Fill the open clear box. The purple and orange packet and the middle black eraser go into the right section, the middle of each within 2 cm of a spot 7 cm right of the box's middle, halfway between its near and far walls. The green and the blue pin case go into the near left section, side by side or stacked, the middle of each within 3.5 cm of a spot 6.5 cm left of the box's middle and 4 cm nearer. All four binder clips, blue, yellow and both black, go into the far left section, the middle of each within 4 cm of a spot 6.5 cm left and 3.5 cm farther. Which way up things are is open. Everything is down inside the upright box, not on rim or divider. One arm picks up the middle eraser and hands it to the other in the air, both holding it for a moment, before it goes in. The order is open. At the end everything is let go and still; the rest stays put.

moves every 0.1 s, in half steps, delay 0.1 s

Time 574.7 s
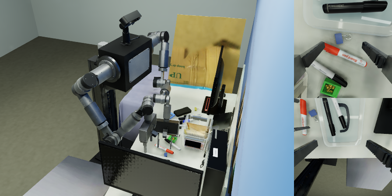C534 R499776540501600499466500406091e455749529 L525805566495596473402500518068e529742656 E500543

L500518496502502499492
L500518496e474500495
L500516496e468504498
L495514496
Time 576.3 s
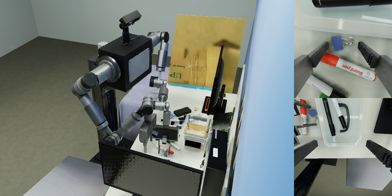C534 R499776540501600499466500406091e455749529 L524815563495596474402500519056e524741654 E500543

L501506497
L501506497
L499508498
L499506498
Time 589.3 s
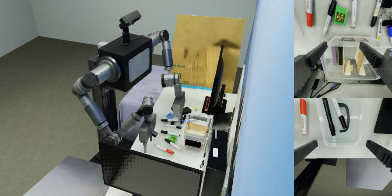C534 R499776540501600499466500406091e455749529 L551779598514599494532501595061e544740660 E500543

L492500498502514499500e497500499
L496500500500508500500e500500500
Le501500502
hold
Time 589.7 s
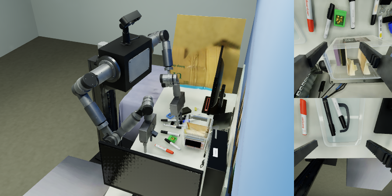C534 R499776540501600499466500406091e455749529 L549779597514599494539500592061e543741660 E500543

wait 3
L494528494e487510506
L477594486499498503500e458534524
L464640487501498502500e435548536
L466616498502502499500e442538531
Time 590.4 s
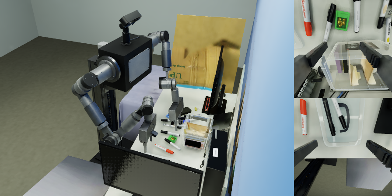C534 R499776540501600499466500406091e455749529 L547792596513599494539500592061e539744662 E500543

L482550502e475516516
L496508500
hold
hold
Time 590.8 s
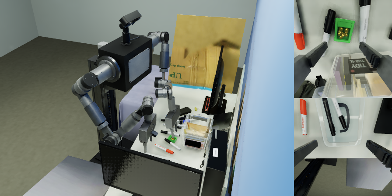C534 R499776540501600499466500406091e455749529 L543803596513599495540499592061e533749666 E500543

hold
L502514499e502502503
L507540496e504504510
L508544497e504504510
L504522500e503502505
L500504500
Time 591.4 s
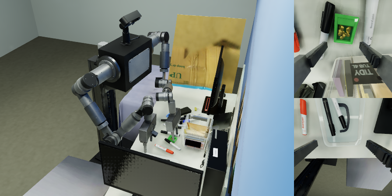C534 R499776540501600499466500406091e455749529 L544809595514599494541499591061e533749667 E500543

hold
hold
hold
L501500502500500500489
L499502503500500500489
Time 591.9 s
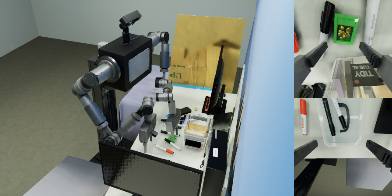C534 R499776540501600499466500406091e455749529 L544810595514599495541499591059e533749667 E500543

L499506503500500500495e471506502
L501508502e462508500
L500508500
L500508500
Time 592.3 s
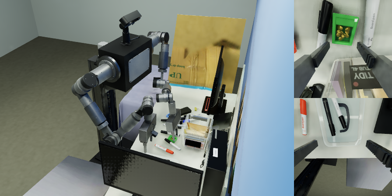C534 R499776540501600499466500406091e455749529 L544811596514599495540499591052e529750667 E500543

L500506500
L500506500e473502498
L502508499e467502497
L499508498
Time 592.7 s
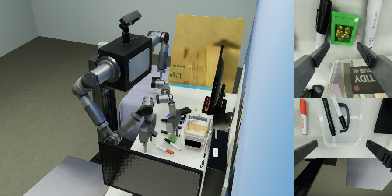C534 R499776540501600499466500406091e455749529 L545812595514599495541499591052e526750667 E500543

L500506500
L500506500
L500506500
L501508502e483500499
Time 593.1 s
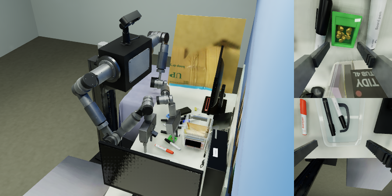C534 R499776540501600499466500406091e455749529 L545814595514599494541499591052e525751667 E500543

L503508501e481500500
L500504500
L499502498500500500460
L500500500500500500460
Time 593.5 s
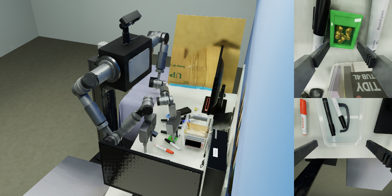C534 R499776540501600499466500406091e455749529 L545815595514599495540499591048e523751667 E500543

L500498500500500500460
L500500500500500500460
L500500500500500500460
hold
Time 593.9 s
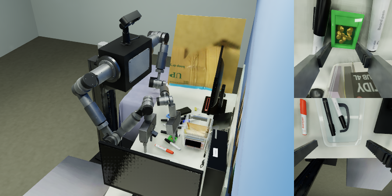C534 R499776540501600499466500406091e455749529 L545815595514599495540499591043e523751667 E500543

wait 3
L501494502500496500490e502500499
L503476505499486503490e505498497
L504454507498474504490e512494493
L506438510498462504490e515492490
L506424517498456504490e518490487
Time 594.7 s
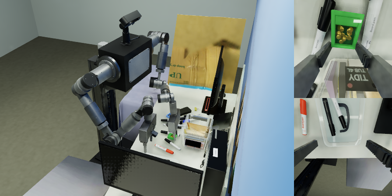C534 R499776540501600499466500406091e455749529 L545809597512599496525501597043e524750666 E500543

L503416524498454504490e522488486
L503416527498454504490e522486486
L502418529499456503490e521486485
L500426533499460503490e519486486
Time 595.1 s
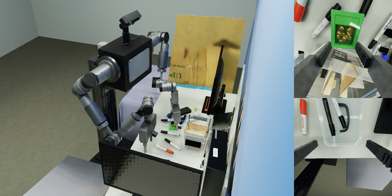C534 R499776540501600499466500406091e455749529 L546791602510599498490503599043e528748663 E500543

L500438531499468503490e517490489
L501454525500476500490e512490493
L501474513500486500490e507494496
L500490504e502498499
